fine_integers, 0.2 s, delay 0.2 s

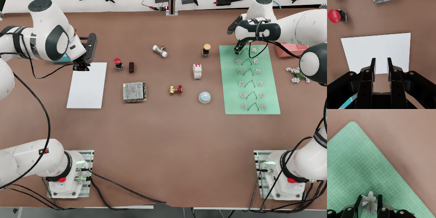R 659 -397 24, -2 -1 -100, 75 -66 -1, 24. L 430 405 246, 0 0 -100, -100 10 0, 23. Camera -53 25 1032, 33 3 -94, 0 -100 -3
65922,-39749,2357,28596,12919,-377,2436,42995,40462,24576,-21064,23264,56,2266

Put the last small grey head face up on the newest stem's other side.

66891,-39507,1766,28621,13113,-16,0,43004,40459,24586,-21054,23269,54,2165
